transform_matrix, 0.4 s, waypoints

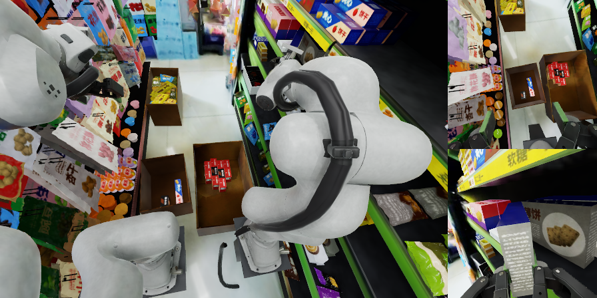R 633 -431 -161, 81 -59 0, -59 -81 0, 30. L 350 275 -111, 49 -1 -87, -1 -100 0, 88. Camera -98 19 259, 54 -15 -83, -16 -99 7
right matrix: -0.003 -0.585 0.811 0.633 -0.002 -0.811 -0.585 -0.431 1.000 -0.003 0.002 -0.161; gripper: 0.030
left matrix: 0.872 -0.009 0.489 0.350 -0.005 -1.000 -0.008 0.275 0.489 0.004 -0.872 -0.111; gripper: 0.088

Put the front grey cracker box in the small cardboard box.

right matrix: -0.004 -0.585 0.811 0.631 -0.001 -0.811 -0.585 -0.428 1.000 -0.004 0.003 -0.156; gripper: 0.000
left matrix: 0.872 -0.009 0.489 0.350 -0.005 -1.000 -0.008 0.275 0.489 0.005 -0.872 -0.111
